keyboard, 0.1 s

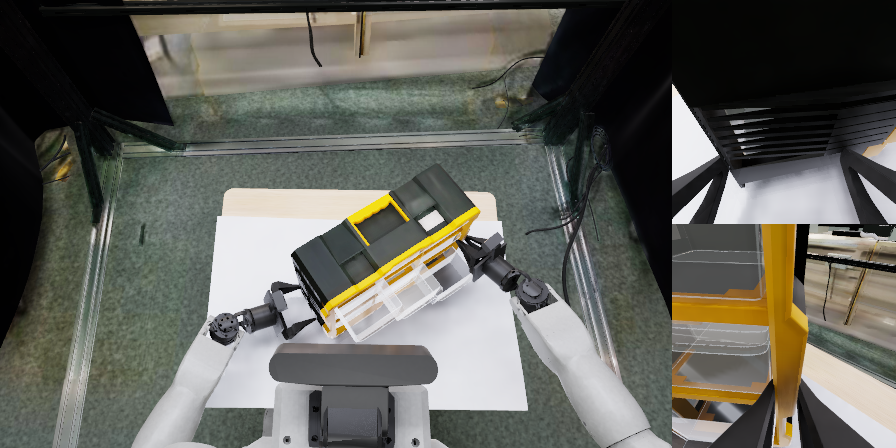R 296 1131 454, -60 26 76, 78 0 62, 17. L -95 1220 320, 88 31 37, 38 2 -93, 90. Camera 1280, -1 91 40, 100 1 0

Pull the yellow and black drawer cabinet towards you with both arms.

R> s12 x17 L> a1 s11 x1
